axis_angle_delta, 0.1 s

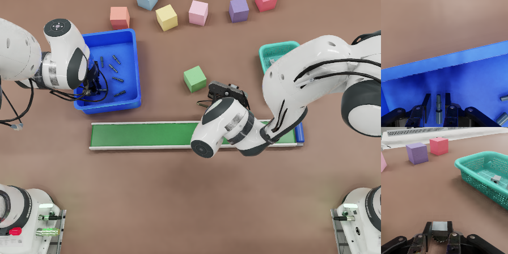R 419 -133 27, 78 -33 -53, -39 -92 0, 23. L 432 356 21, 0 0 -100, 100 -8 0, 22. Camera -86 0 1038, 34 2 -94, 0 -100 -2

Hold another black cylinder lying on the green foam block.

right position: -0.2 0.0 -0.2; rotation: -0.38 0.89 -0.24 0.3; gripper: 0.0
left position: 0.0 0.0 0.0; rotation: 0.16 -0.96 0.23 0.1; gripper: 2.2
